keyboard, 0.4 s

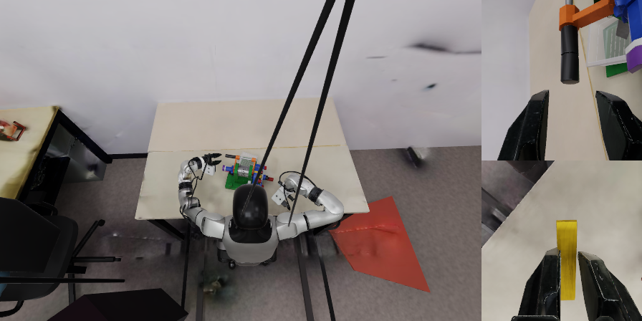R 189 1009 360, -14 99 -9, -71 -4 70, 12. L -120 947 548, 81 35 48, -9 87 -49, 32. Camera 1119, -1 87 49, 100 1 0

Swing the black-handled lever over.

R> a16 r17 s1 i5 q10 j11 x12 L> x1
